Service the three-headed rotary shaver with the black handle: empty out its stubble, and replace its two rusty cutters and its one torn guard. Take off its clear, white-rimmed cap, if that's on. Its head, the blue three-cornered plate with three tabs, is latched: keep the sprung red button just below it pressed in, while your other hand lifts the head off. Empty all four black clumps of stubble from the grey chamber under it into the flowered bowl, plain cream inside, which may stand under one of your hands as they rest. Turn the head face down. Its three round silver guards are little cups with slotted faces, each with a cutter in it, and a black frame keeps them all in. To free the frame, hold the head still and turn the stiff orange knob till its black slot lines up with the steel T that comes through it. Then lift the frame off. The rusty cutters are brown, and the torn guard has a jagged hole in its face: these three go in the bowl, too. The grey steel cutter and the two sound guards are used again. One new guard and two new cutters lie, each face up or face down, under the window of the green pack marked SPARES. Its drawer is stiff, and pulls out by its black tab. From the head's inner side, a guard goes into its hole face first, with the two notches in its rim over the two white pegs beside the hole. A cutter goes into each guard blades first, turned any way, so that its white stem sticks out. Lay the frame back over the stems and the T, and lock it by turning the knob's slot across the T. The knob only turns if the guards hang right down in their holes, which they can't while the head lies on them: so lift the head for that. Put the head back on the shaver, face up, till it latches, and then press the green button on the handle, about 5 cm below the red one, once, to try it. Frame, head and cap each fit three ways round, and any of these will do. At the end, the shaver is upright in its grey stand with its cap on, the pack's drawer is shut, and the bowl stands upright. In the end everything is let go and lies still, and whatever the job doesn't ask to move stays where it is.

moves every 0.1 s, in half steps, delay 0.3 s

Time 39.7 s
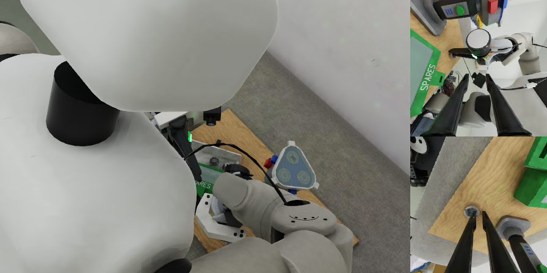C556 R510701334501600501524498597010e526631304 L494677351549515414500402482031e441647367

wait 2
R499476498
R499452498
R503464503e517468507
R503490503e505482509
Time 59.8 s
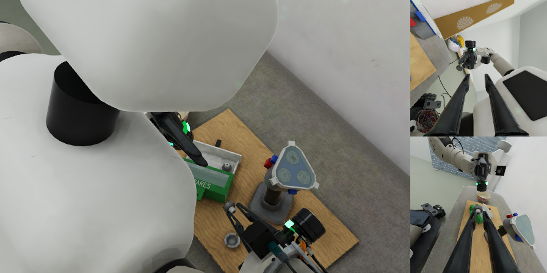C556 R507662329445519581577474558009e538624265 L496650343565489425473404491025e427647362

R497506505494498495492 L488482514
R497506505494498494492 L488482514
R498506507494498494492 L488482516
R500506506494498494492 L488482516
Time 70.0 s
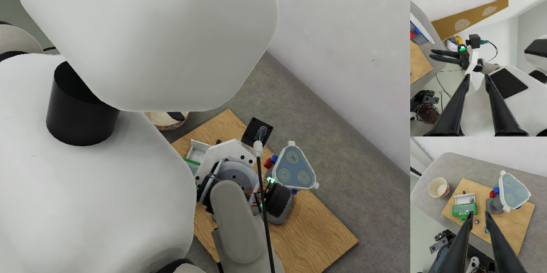C556 R512663347521571567586519453019e517649278 L488637354565490424474404491025e420641369

R510498491503518510500e461512498
R508500491501518510500
R506500494501516508500
R506498494502514506500
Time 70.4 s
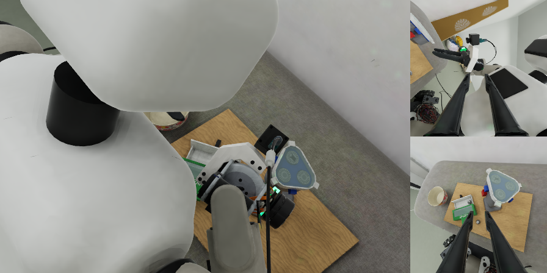C556 R514663345526572565576527440019e509652277 L488637354565490424474404491025e420641369

R506498494502512506500
R506500494502512506500e464506505
R507500496501510504500e460506506
R505500494500510506500
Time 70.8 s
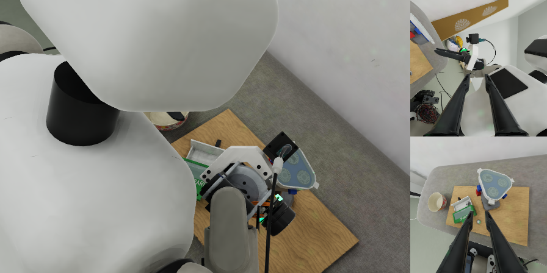C556 R516663344529573562567531432019e504654276 L488637354565490424474404491025e420641369

R505500496499510504500
R503500497501508502500
R503500497501506502500e463502510
R505500496501506504500e454502515
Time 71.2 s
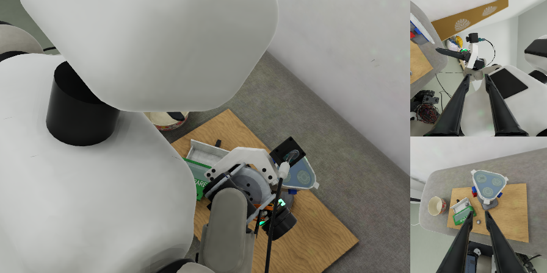C556 R518662343532573560560533428019e499655277 L488637354565490424474404491025e420641369

R501500497500508506500
R503500497499508504500
R505498496501508502500
R505498496501508502500e476498510
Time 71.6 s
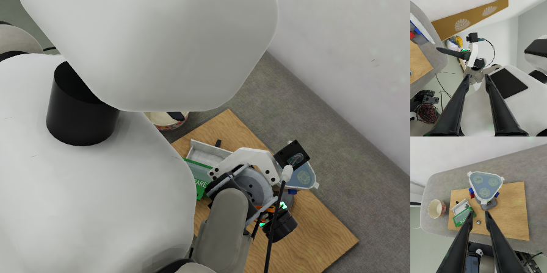C556 R519662342533574559556535425019e493655279 L488637354565490424474404491025e420641369

R503500497501508504500e475498512
R501500497499508504500
R505500496499508503500
R504498499501506502500
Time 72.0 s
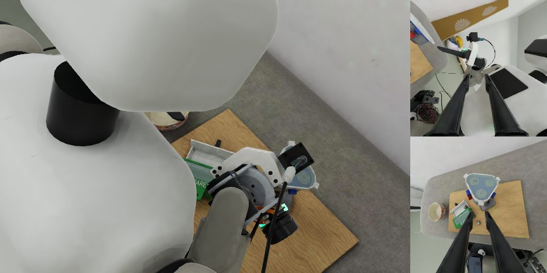C556 R520662342535574557551536422019e491655280 L488637354565490424474404491025e420641369

hold
hold
hold
hold
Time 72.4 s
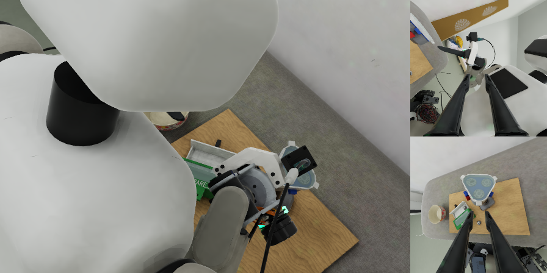C556 R520662341536575555547536419019e490655281 L488637354565490424474404491025e420641369

R507500502502500499500
R512500505504498499500
R513506507
R509510508
R504510507
R504508507
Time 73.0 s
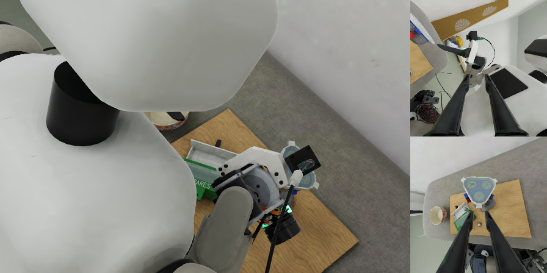C556 R522662342536574557547538420019e490655281 L488637354565490424474404491025e420641369

R504508507
R504510507
R502506506
R501502502500500500481
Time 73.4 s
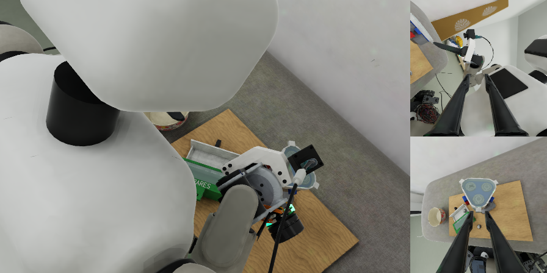C556 R523664343536574556547538420019e491655282 L488637354565490424474404491025e420641369

R500500500502500499481
R498502501500500500489
R498502501500498500489
R498500501500498500489
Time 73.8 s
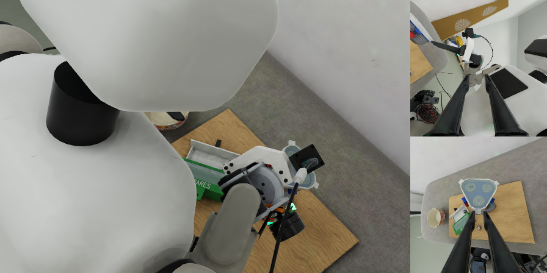C556 R524664344536574557547538420012e491655282 L488637354565490424474404491025e420641369

R507482496
R514466491
R513474494
R504492499
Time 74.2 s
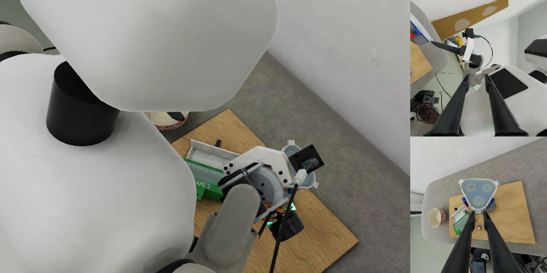C556 R524664344536574557547538421012e491655282 L488637354565490424474404491025e420641369

hold
hold
hold
R522510476494502487490e505502482
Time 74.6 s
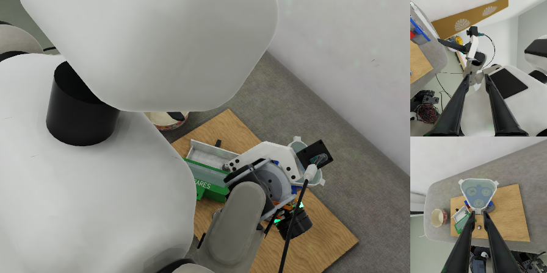C556 R525660343536574557547538421012e493655282 L488637354565490424474404491025e420641369

R565522427480502464490e515504441
R590522392472498450490e522500411
R568510411477496459490e518494425
R527504460488498483490e507496464
R503502491
hold
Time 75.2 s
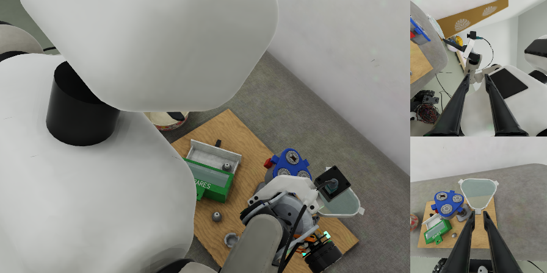C556 R538663328554569548555514417012e496655272 L488637354565490424474404491025e420641369

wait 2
R501506502e500500500
R504518505499500498490e499500503
R509534510e495500504
R508548512497500497490e492502509
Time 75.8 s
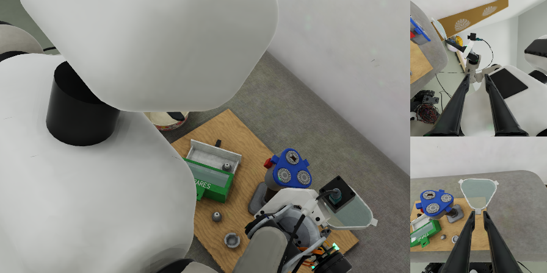C556 R540664325557568546556509417012e497654269 L488637354565490424474404491025e420641369

R506560513e490502509
R502570512495498497490e490502509
R497574511495498497490e491502511
R490574509497498497490e491502511
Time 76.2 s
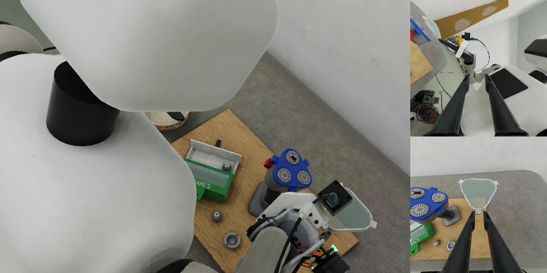C556 R542671327559567545556507417012e496655270 L488637354565490424474404491025e420641369

R485572505499496496490e490502509
R482564502497494497490e490500509
R479554500e492500509
R483540499499498498490e494500506
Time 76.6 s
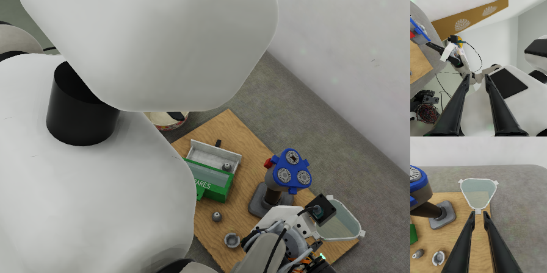C556 R542687329561566545557503418012e494655272 L488637354565490424474404491025e420641369

R489524499e495500504
R494510500e499500503
hold
hold
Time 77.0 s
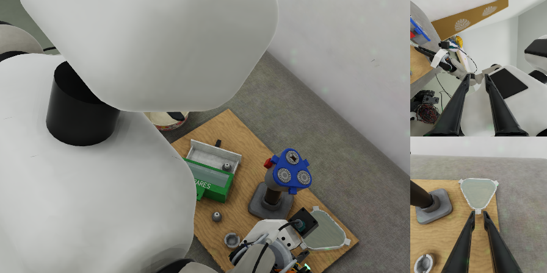C556 R538696329561565545559501419012e493655273 L488637354565490424474404491025e420641369

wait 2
R500508500
R500516500
R501518502
R501516502
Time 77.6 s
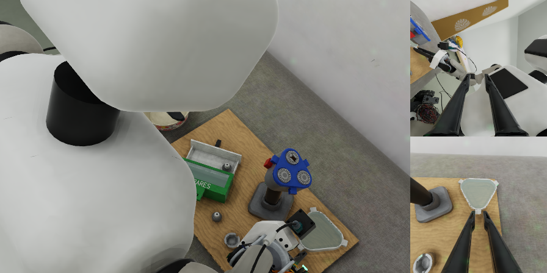C556 R538697329561565545559501419012e492655273 L488637354565490424474404491025e420641369

R501514502
R501512502e516500499
R501506502e515500495
R502502499498498501514
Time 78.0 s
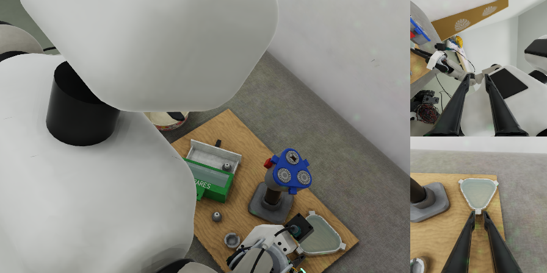C556 R538701329561565545559501419012e493655274 L488637354565490424474404491025e420641369

R499502498500498500510
R500500500500498500506
hold
hold
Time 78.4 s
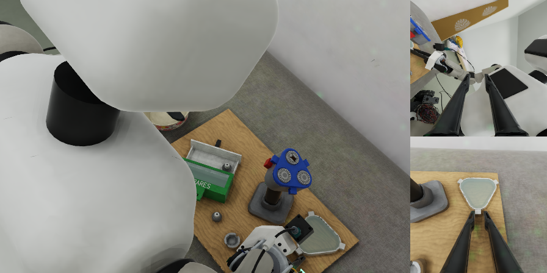C556 R538702329561565545559501419017e495655274 L488637354565490424474404491025e420641369

hold
R492478494
R484456488
R488472489
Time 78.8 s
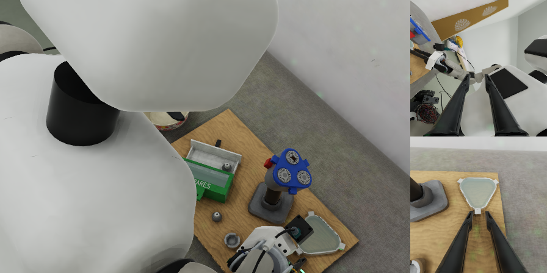C556 R538702329561565546559501420021e495655274 L488637354565490424474404491025e420641369

R496494495
hold
hold
hold
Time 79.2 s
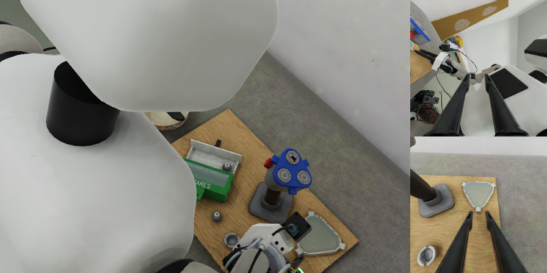C556 R536697328560565546560501420021e493655270 L488637354565490424474404491025e420641369

L509508503497496505500e506504500
L538526509493486517500e521510500
L571552513492474534500e542518499
L593576510494468546500e558522498
L600592506502466552500e568522497
L594598499514468552500e573516498
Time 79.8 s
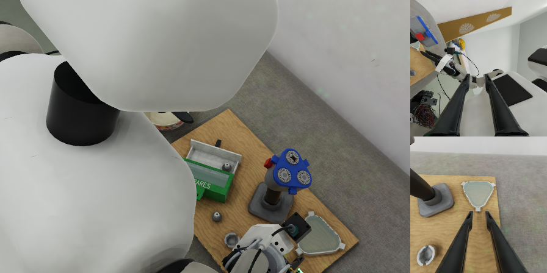C556 R536697327560565546560501420021e493655270 L494641355571494430484402492025e423642369

L578588496523474547500e568510497
L556568497524480536500e556504497
L533540498517488520500e534500500
L512516498507496508500e515500500
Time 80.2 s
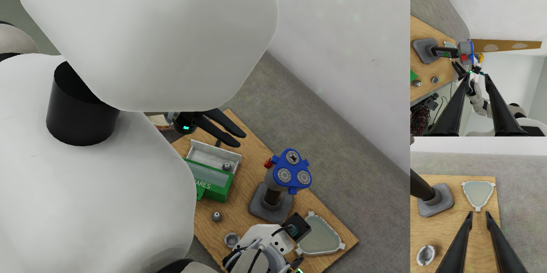C556 R536697327560565546560501420021e493655270 L513660356583528451525404487025e436646368

hold
hold
hold
hold
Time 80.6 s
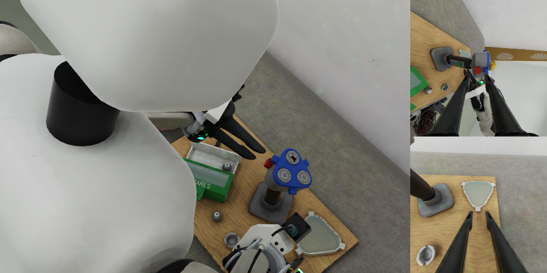C556 R536697327560565546560501420021e493655270 L519668355581543461539410481025e442646368

R504496501500498494500e502500499
R516482503497492476500e509500495
R528466508494482456500e518498490
R533448513495472437500e527496485
R527436519495464424500e532494481
R512430524495456420500e536492480
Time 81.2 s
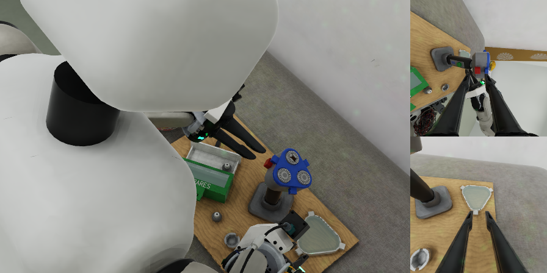C556 R539693328568554549564488424021e495654268 L519668355581543461539410481025e442646368

R494432527495450418500e538490480
R475440527494446422500e538488480
R460454521495446430500e534486481
R454468515496450440500e528488483
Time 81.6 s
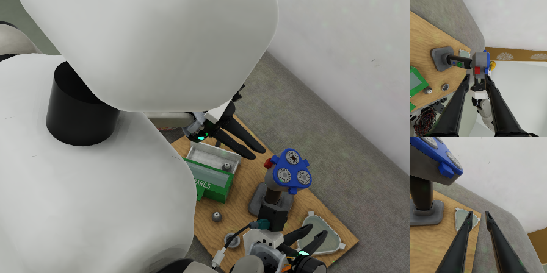C556 R543680332572518567566451443021e501653265 L519668355581543461539410481025e442646368

R461482508495460458500e521490487
R476492503497476476500e512494492
R492498501499492492500e506498498
hold
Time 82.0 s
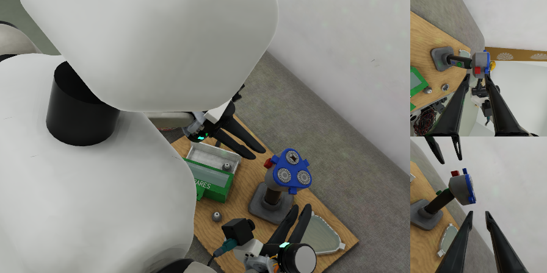C556 R535671336543491590551420468021e507651262 L519668355581543461539410481025e442646368

hold
hold
hold
R499502503498494492500e505498503
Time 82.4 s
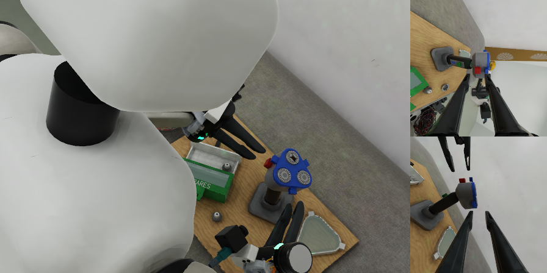C556 R532670336536489593547416472021e509650261 L519668355581543461539410481025e442646368

R495508506496480480500e515496508
R495510506495478478500e518496511
R499506504496490489500e510498505
hold
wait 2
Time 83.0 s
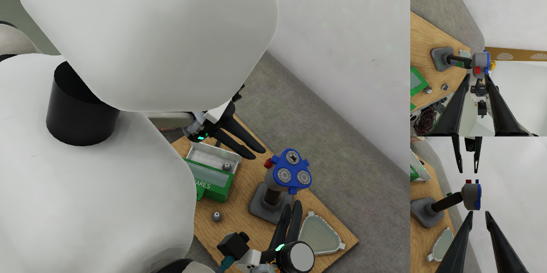C556 R532672337525488596541411479021e511650262 L519668355581543461539410481025e442646368

hold
L501500502500500500475
L500500500500500500475
L500500500500500500489
hold
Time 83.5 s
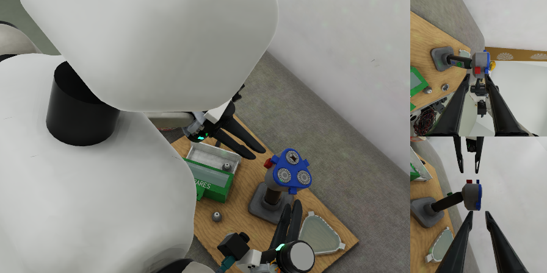C556 R532672337524488596540411479021e511650262 L519668355581543461539410481018e442646368

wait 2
R501498504499498498500 L504500499
R501498508499496498500 L505502496503500501500
R499498509 L507502496
R498500507500496500500 L507502496
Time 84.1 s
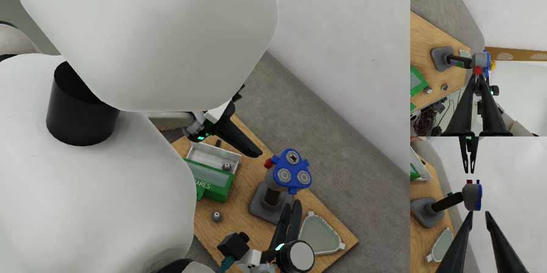C556 R532672338524488596540411479021e512650263 L519668355581543461539410481000e443646368

R500500506 L507502496503500501500
R502498506500498500500e489506506 L507502496
R500498506e487506506 L505502496
L504502499503498501500
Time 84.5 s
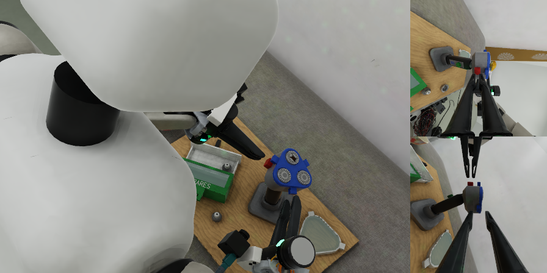C556 R532672339521489597540410481021e512650264 L520668354581544461540410480000e444647367

R501500504
R503500503
R504498505
R502500506
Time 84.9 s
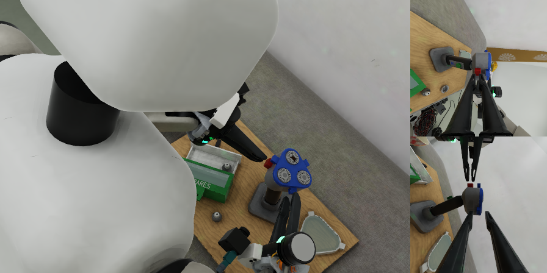C556 R531671340520489597540410481021e511650265 L521669354580546462541411479000e444647367

R502500506
R501498504
R501498504
R502498506
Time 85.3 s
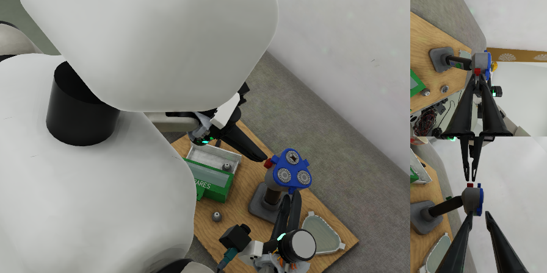C556 R532671341520489597540410481021e511651266 L521669354580546462541411479000e444647367

R502500506e489506506
Re489506506
R500500500500500500480
R500500500500498500480
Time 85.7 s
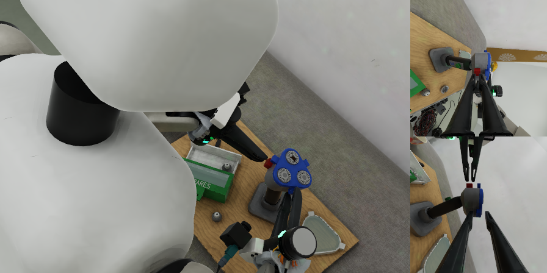C556 R532671342520489597540410481021e511651266 L521669354581546462541411479000e444647367

R500500500500500500492
R502502499498500501494
R499502498498500501494
R499502498500500500494
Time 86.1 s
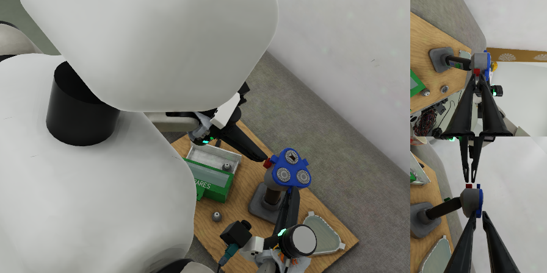C556 R532671343519488597539410481007e510651267 L521669354581546462541411479000e444647367

hold
hold
hold
hold
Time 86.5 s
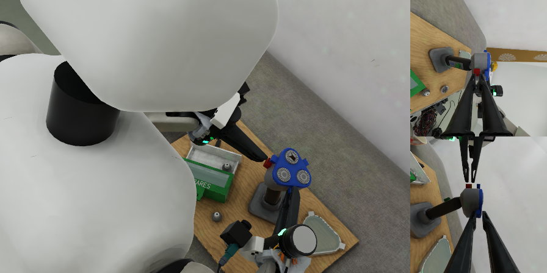C556 R532671343519488597539410481007e510651267 L521669354581546462541411479000e445647367

L502500499
L503502497
L503504497499498498500
L502504499
L502506499
L501506497501498502500
